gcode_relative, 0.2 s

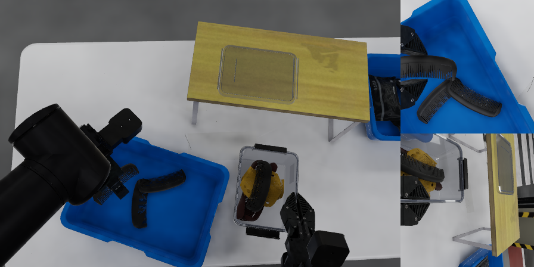R 406 -19 128, 81 -8 -57, -13 -99 -5, 4. L 453 375 71, -1 0 -100, -72 -70 0, 39. Camera 294 210 869, 33 -4 -94, 0 -100 4

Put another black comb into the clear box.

T1 G91 G1 X0.0 Y0.0 Z0.0 A0.0 B0.0 C0.0 S0.0
T2 G91 G1 X0.9 Y-1.2 Z2.9 A0.0 B-0.1 C0.0 S27.3
